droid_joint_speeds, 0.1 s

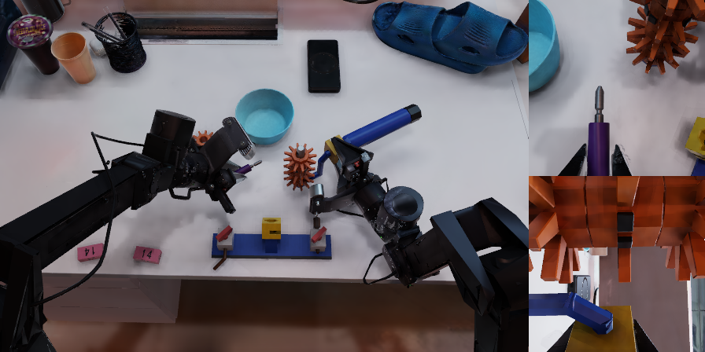R joints 19 123 44 81 -11 -91, 465 -91 91, 85 53 -2, 1 1 100, 34. L joints -20 105 68 -16 25 30, 411 86 83, 37 -59 -72, -85 -53 1, 13. Camera 17 -3 843, 46 5 -89, 5 -100 -3

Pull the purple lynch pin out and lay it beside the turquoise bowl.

[0.01, 0.02, 0.00, 0.06, 0.02, -0.01, 0.74, 0.18, 0.41, 0.03, 0.28, 0.14, 0.17, 1.00]
